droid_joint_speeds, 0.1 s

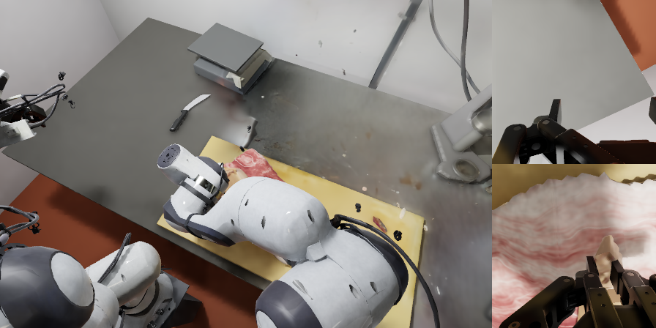R joints 23 27 36 -114 -35 121 82, 348 180 114, 11 -25 -96, 10 96 -24, 18. L joints 59 -29 4 -138 0 129 5, 220 689 399, 17 29 -94, -82 57 3, 88. Camera 101 -40 988, 43 21 -88, 44 -90 0

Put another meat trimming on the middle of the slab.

[0.01, 0.05, -0.04, 0.00, -0.04, 0.05, 0.02, 0.99, 0.00, 0.00, 0.00, 0.00, 0.00, 0.00, 0.00, 0.00]
